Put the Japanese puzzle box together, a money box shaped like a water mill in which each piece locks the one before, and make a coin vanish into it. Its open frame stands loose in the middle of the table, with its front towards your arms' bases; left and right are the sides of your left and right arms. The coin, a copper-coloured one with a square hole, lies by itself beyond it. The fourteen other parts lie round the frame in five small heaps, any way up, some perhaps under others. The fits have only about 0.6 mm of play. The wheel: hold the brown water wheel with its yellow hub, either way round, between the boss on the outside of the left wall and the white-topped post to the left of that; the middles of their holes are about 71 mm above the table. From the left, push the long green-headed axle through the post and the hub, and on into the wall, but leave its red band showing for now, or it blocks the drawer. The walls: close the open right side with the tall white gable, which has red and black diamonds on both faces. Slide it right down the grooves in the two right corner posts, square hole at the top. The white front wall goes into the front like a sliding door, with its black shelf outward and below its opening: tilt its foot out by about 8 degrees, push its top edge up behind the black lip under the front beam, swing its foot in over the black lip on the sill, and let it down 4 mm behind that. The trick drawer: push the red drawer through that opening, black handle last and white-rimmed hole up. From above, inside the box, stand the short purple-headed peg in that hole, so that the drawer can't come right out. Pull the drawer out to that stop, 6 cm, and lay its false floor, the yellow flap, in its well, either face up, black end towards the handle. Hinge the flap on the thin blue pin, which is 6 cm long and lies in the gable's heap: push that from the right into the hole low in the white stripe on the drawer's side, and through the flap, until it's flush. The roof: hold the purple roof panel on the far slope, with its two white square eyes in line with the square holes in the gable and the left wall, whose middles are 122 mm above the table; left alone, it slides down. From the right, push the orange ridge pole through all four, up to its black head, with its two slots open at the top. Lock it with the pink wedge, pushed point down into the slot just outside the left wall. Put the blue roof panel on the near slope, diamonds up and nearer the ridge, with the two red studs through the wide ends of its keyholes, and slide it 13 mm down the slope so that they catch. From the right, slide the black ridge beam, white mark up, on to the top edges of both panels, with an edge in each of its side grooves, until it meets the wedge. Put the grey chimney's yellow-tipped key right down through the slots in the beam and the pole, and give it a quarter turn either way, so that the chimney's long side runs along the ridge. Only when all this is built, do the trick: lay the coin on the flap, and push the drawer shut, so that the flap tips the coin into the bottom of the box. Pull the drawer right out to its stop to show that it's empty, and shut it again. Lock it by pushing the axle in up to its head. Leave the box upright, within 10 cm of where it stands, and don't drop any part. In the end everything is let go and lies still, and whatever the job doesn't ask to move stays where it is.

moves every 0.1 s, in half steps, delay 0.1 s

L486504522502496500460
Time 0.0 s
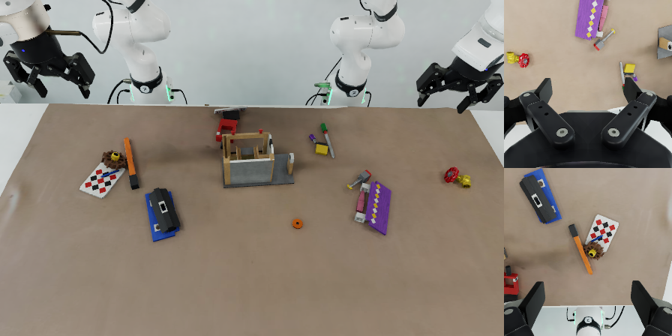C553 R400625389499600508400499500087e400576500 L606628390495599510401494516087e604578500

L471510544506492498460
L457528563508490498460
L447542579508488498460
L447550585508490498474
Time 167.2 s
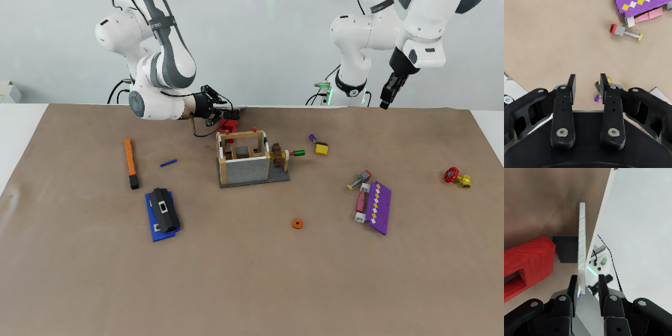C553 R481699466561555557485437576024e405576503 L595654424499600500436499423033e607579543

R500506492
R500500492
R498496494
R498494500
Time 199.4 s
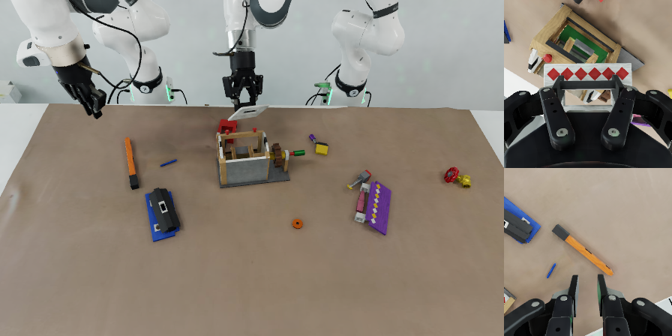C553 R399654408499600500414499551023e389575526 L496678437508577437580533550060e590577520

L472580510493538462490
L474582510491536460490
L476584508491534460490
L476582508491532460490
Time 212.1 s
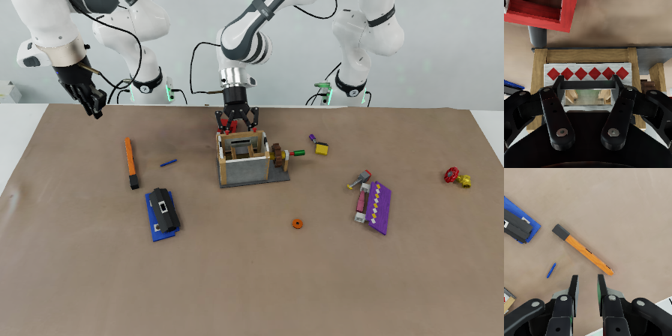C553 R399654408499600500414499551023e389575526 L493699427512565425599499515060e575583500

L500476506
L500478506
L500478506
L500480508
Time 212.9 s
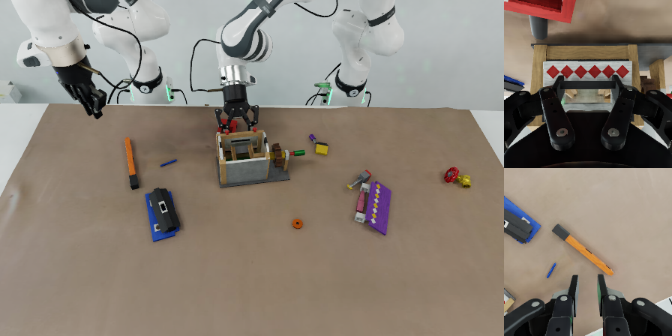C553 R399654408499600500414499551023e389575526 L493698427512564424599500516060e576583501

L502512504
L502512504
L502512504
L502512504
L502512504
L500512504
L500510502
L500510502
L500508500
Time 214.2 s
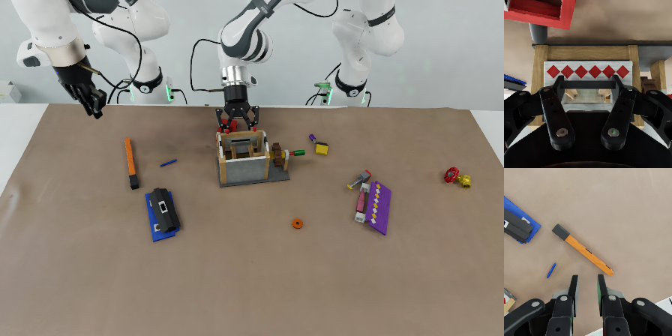C553 R399654408499600500414499551023e389575526 L493699428511561421599500514060e575583501

L502502470472496494490
L505500468472496494490
L505500466472496494490
L505502464474496494490
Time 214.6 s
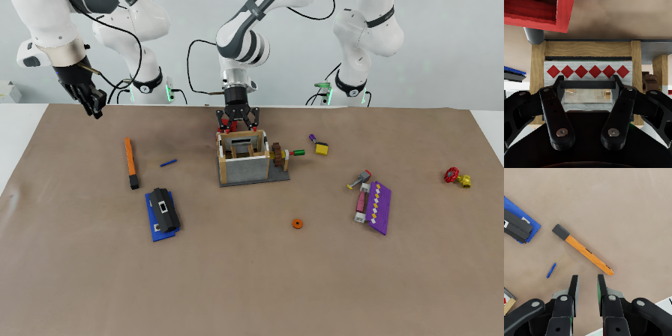C553 R399654408499600500414499551023e389575526 L493699426511549414599501513060e572585499

L503502468480496494490
L502500470488496496490
L502500472494496496490
L502500474496494496490
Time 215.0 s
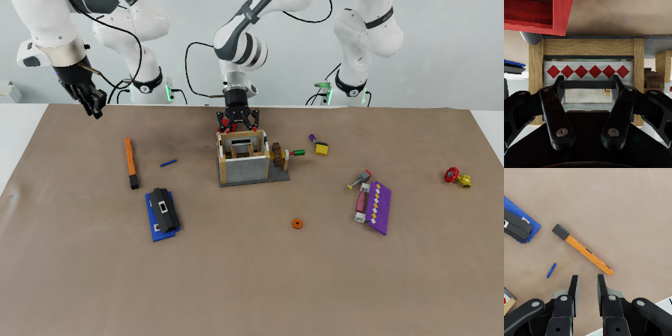C553 R399654408499600500414499551023e389575526 L493699425511543410599501513060e570586498

L502502480500494498490
L500502486506496498490
L500504492508496498490
L500504492508496498490
L500504492508496498490
L500504490508496498490
L500504490508496498490
L500502490508496498490
L500502490508496498490
L500502490508496498490
L500502490508496498490
L500500486504496498490
L502496482500498496490
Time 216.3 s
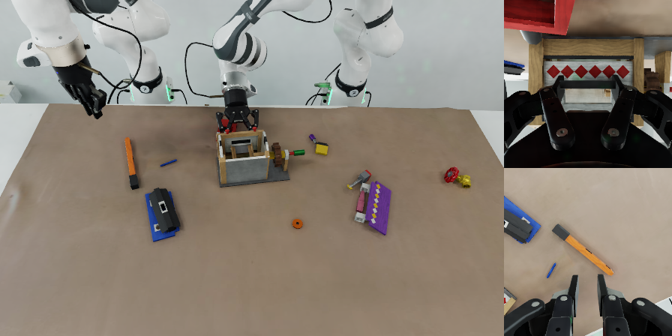C553 R399654408500600500414499551023e389575526 L493699425512544411599501514060e570586498

L502494480498498496490
L504492476494498496490
L504488472492498496490
L505486468490498496490
L504488472490498496490
L504490472492498496490
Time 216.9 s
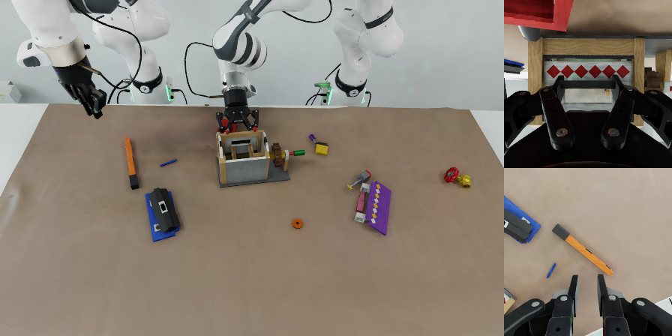C553 R399654408500600500414499551023e389575526 L493699425512543411599501514060e570586498

L504490474492498496490
L504492474492498496490
L504496478494498496490
L502500484498498496490
L502500484
L502504490500498498490
L502508494504498498490
L502508496
L502508496
L502508496
L502508496
L502508496
L502508496
L502508496
L502508496
L502508496
L502514496
L500518498
L500524500506498498490
L500528502506498498490
L500532504506498498490
L500534504506496498490
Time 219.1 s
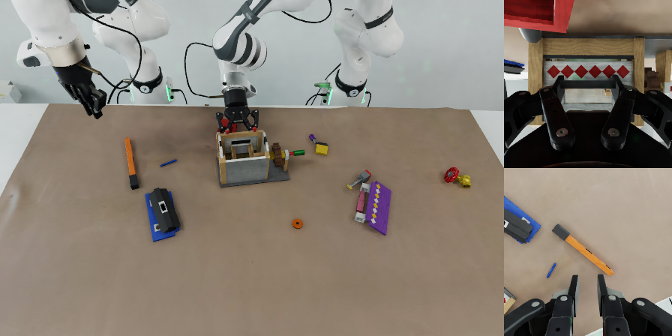C553 R399654408500600500414499551023e389575526 L493699425512544411599501514060e570587498

L500536504506496498490
L500542506506496498490
L500546508506496498490
L500552510506496498490
L500550510506496498490
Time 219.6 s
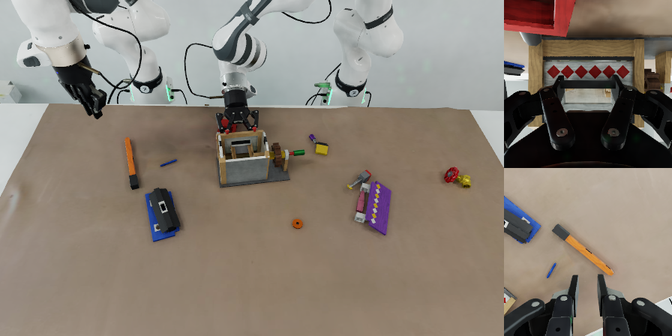C553 R399654408500600500414499551023e389575526 L493700425512544411599500514060e569587497

L500544510506498500490
L500544510506498500490
L500544510506498500490
L500536508508498500490
L500526504508498500490
L500518500510498500490
L502510498510498500490
L502510498510498500490
L502510498510498500490
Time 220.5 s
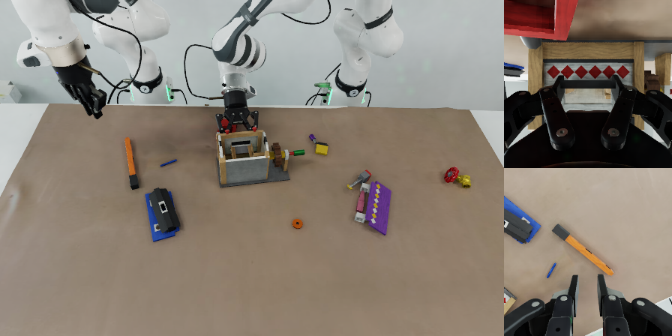C553 R399654408500600500414499551023e389575526 L493701425513544411599500514060e569587497

L502510498510498500490
L502510498508498500490
L502510498508498498490
L502508498508498498490
L502508498508498498490
L502508498508498498490
L500504498504498500490
L498500500500498500490
R526498512502496500540 L498500500500498500516
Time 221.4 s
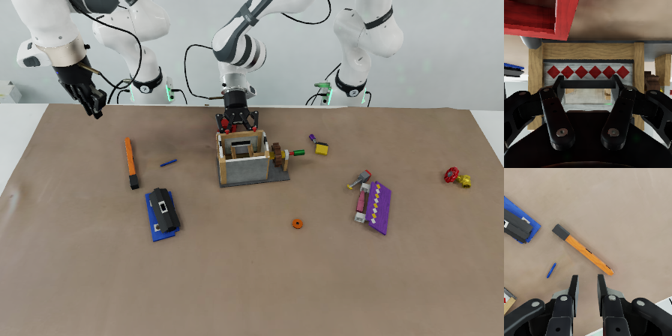C553 R399654408500600500414499551023e389575526 L493701425513545411599501514060e569587497

R552494525504492498540 L498500500500498500516
R575498539506488498540 L498500500500498500516
R589502549508488498540 L500502500500498500513
R593508553508490498528 L504506502
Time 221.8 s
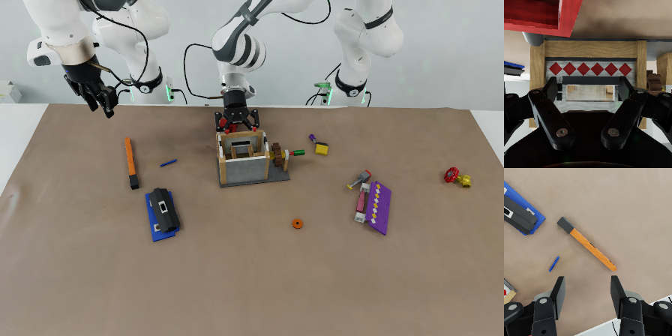C553 R407654411500600502411499545064e389575527 L492700424512544411599502515076e569587497

R567508541506494498514 L506508504
R565514541506494498500 L504510518
R567520543508494496500 L501508532
R579526547508494496500 L499508544
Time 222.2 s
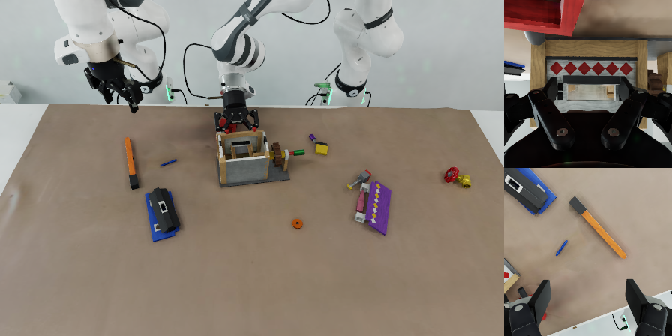C553 R418656416500600504409498541078e389575528 L492700425513544411599501514076e568587497

R565522539508496498500 L501504540
R565526539506496498500 L505496540502498502500
R569530539506494498500 L511488540504496506500
R577536541506494498500 L517480542504494508500
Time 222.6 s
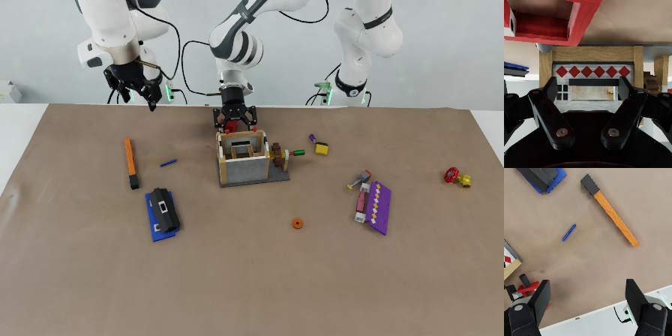C553 R428659422500600508407497537078e389575528 L491701430513545411599501515076e568587499

R564530531504496498500 L519476534502494508500
R566536529504496496500 L530454524504492514500
R568542529504496496500 L544438517506490520500
R575550533504494496500 L552422511508488526500
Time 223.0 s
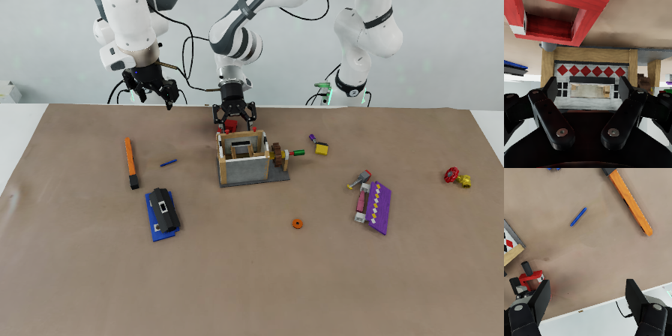C553 R437664427500599510405497533078e389575528 L491698433514547413598506519076e570585501

R564542525 L550432507508492522500
R566546525504496498500 L558432505508490522500
R568550523506496498500 L562436505510488524500
R576558525506496498500 L564436505512486526500
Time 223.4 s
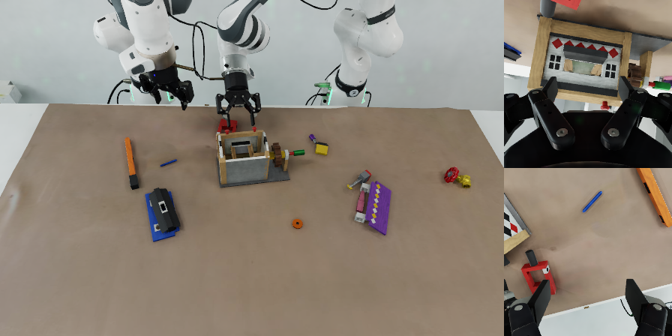C553 R446669433501599511404498529078e390575528 L495688433514552416595516526076e579580509

R564552517506498498500 L556448503508490522500
R566558517506496500500 L558446503508490522500
R570562517508496498500 L562448505510488522500
R578568521508496498500 L566444503512486524500
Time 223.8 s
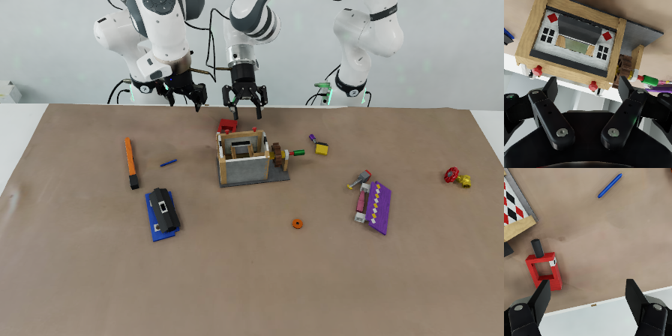C553 R454676437502599513403498525078e392575525 L501681433513558419590526534076e587577516

R564558515506498500500 L556452503508490518500
R564562517506496500500 L558450501508490518500
R566566519508496498500 L560452505508488520500
R574572523508494498500 L564450503510486522500
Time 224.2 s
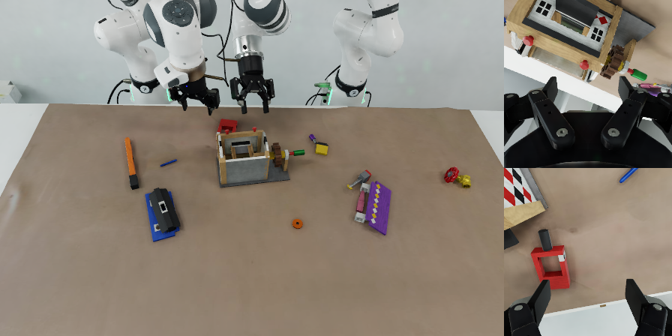C553 R463683441502599514402499522078e396574521 L506674432513562423584534542076e594576523

R560562517508496498500 L556458503508490518500
R562566517508496500500 L558458503508490518500
R564572517508496498500 L560460505510488520500
R572580521508494498500 L564458505510486524500
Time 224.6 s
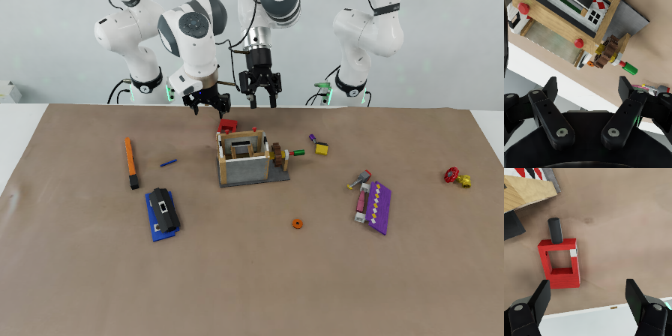C553 R470691445502599516402499518078e400574517 L512668431513567427577540551076e601576529

R558568517506496498500 L554466507508490518500
R554574517506496498500 L564460507508486522500
R552580517508496498500 L574454509512480526500
R542566513506496498500 L562462509510484522500
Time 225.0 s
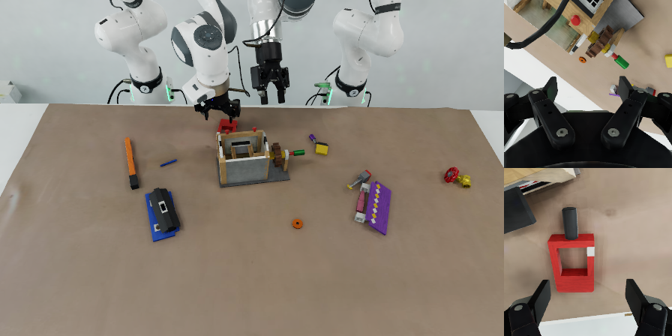C553 R477699448502598518401499515078e405574512 L519663430513573432566545560076e607577534

R532572512506498498500 L570458507510482526500
R524576510 L576458509512478528500
R518562508 L586460511513472532500
R516546506 L594458509515468532500
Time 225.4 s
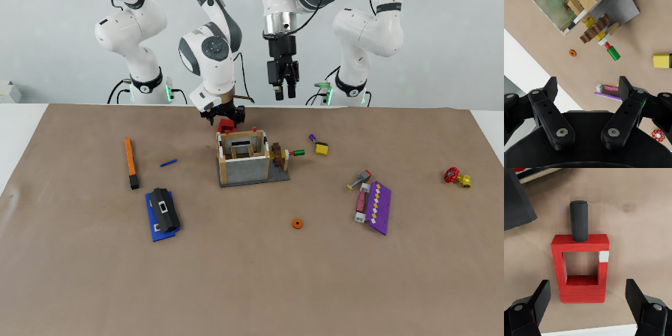C553 R479708450502598518401499515078e409575508 L529657429511578439550548571076e614578539

R514528502 L598460512515466532500
R516518500 L596464514516466530500
R516516500 L594470513516464530500
R512516498 L592474511518464528500
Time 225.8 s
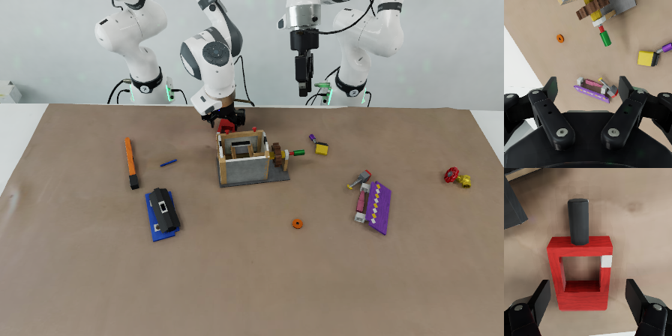C553 R480709451502598519401499515078e411576507 L542651428510585449527547584076e621581543

R508514496 L592480509518462528500
R506508494 L592480505516460528500
R504502492 L590482503516456526500
R504496492 L588482501516454524500
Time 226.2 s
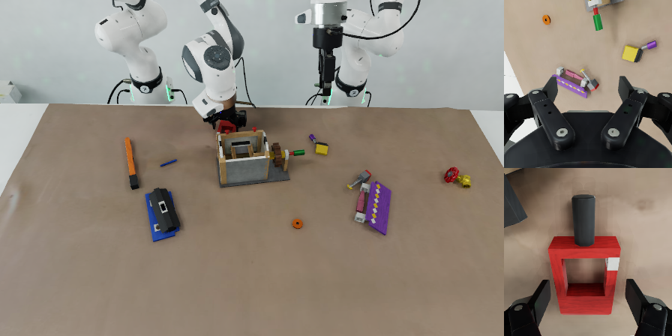C553 R481712451503598520401500514078e413576505 L555650428508591460504540592076e626583546

R500494494 L586484501516454524500
R498496498 L584486499516452522500
R496496502 L582490499516452520500
R496498504 L580492499516452520500
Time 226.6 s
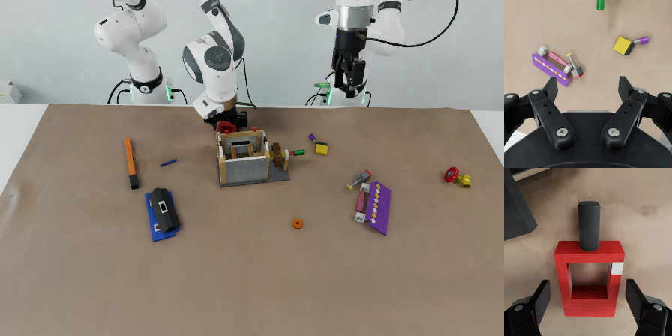C553 R482711450503598520401500515078e413576505 L567649427506596471478529593076e626584548

R498498504 L576496499516452518500
R498498504 L574498499516452516500
R498498504 L572502497518450514500
R498498502 L568506495518450514500
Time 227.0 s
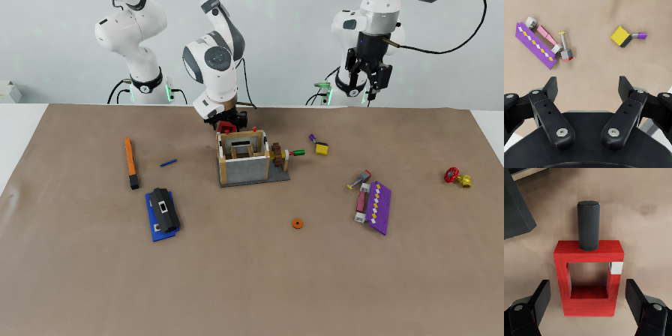C553 R481711450503598520401500515078e413576505 L579650427504598482455518587076e625583549

L546504493514464510500
L540508489514466508500
L534508491512468506500
L534508491512468504500
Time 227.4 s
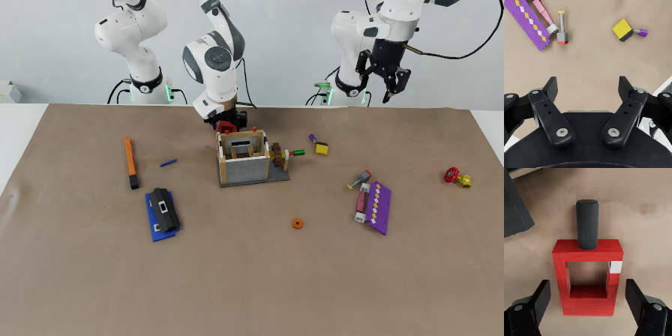C553 R481711450503598521401500515078e413576505 L586652427502599490439509579076e624583548

L526504490510476504500
L522502492508478504500
L520502492508480504500
L520502494506480502500
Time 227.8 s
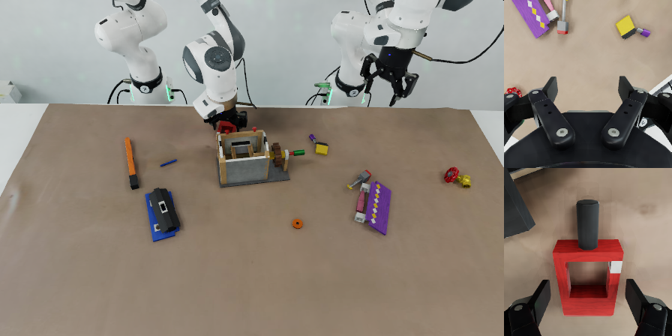C553 R481711450503598521401500515078e413576505 L590653426502600495431505572076e622581545

L520502494506482502500
L518502494506482502500
L518502494506482504500
L516500492506486504500
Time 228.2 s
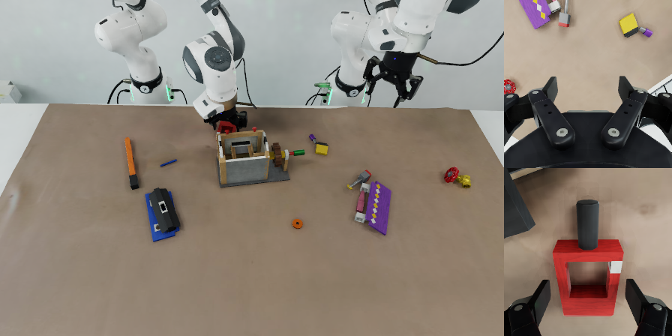C553 R481711450503598521401500515078e413576505 L593654426502600498426502567076e621581544

L510498494504490502500
L506496494502492502500
L502494496500494502500
L502494496
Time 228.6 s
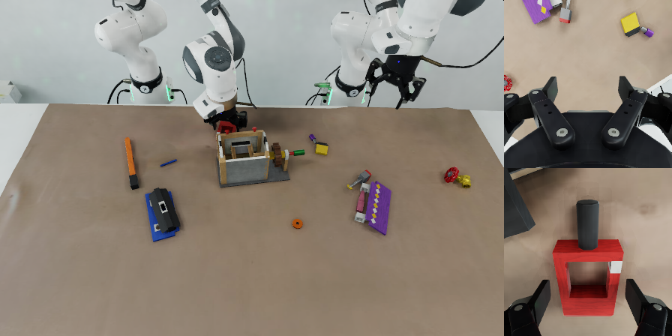C553 R481711450503598521401500515078e413576505 L594655426501600500424501565076e620580543

L502494496
L502494496
hold
hold
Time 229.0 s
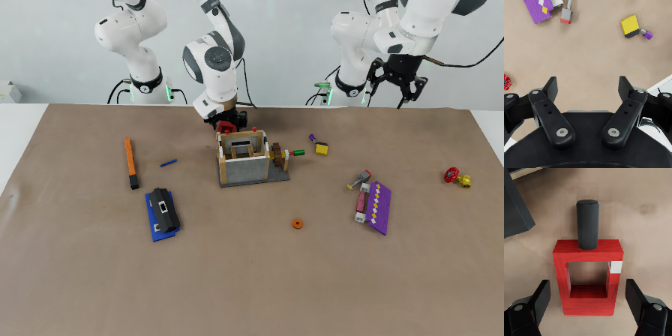C553 R481711450503598521401500515078e413576505 L594654425500600500422500563076e619580543

hold
hold
hold
hold
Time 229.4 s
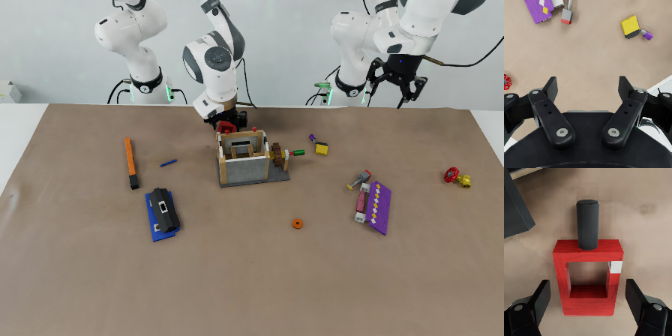C553 R481711450503598520401500515078e413576505 L594654425500600500422500563076e619580543

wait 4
R498504502
R498510504
R498510504
R498510504
R498510504
R498510504
R498510502
R500508502
R502506500
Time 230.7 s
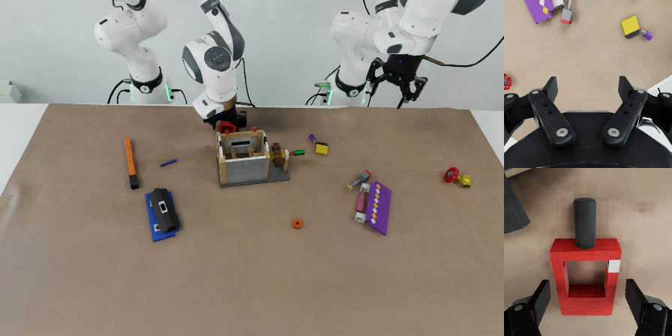C553 R481712451502598521401499515078e413576505 L594654425500600500422500563076e619580542

R502504498
R504504498
R504504498
R504502498
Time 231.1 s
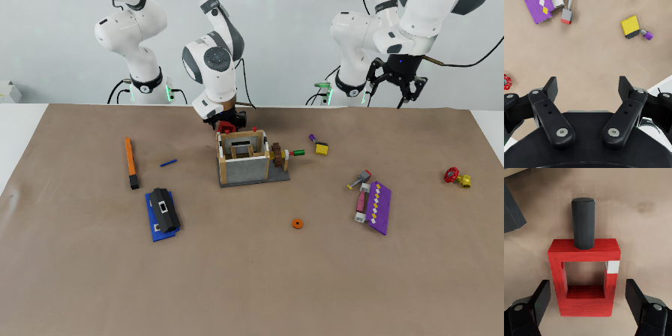C553 R481712451503598520401500515078e413576505 L594654425500600500422500563076e619580542

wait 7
R502506500
R502510502
R502512502
R502514502
